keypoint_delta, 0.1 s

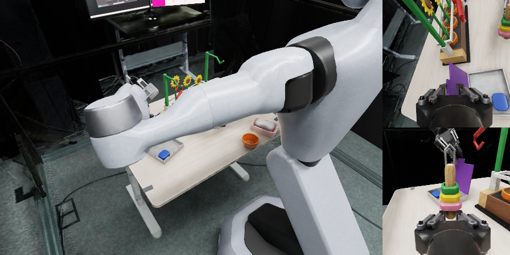R 35 759 822, -89 34 -29, -31 1 95, 22. L -186 674 798, 3 79 61, 72 40 -57, 25. Camera 825, -1 67 74, 100 1 0

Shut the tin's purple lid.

R500500500493500521507500479 L526505479485493512493492505
